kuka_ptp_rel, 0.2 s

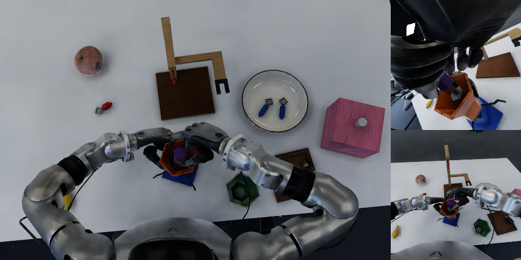R joints -54 -73 62 -39 33 22 12, 221 -5 179, -39 59 -71, -84 -55 -1, 41, tips -14 -71 138, -14 -125 135, 0 -77 86, 15 -79 83, 27 -83 74. L joints -42 48 -76 11 -21 -30 -16, 225 7 89, -64 -59 -50, 67 -74 1, 53, tips -4 64 136, -6 131 132, 6 81 79, 21 84 75, 35 84 71. Camera 69 -38 956, 26 0 -97, -1 -100 0

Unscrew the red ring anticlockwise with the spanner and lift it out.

R: PTP_REL {A1 0.14, A2 -0.15, A3 -0.13, A4 0.28, A5 0.11, A6 -0.55, A7 0.14}
R: GRIP(15.4)
R: SET_thumb({thumb_x 2.0, thumb_y -6.0, thumb_z -1.6})
R: SET_index({index_x 2.4, index_y 9.8, index_z -1.0})
L: GRIP(43.2)
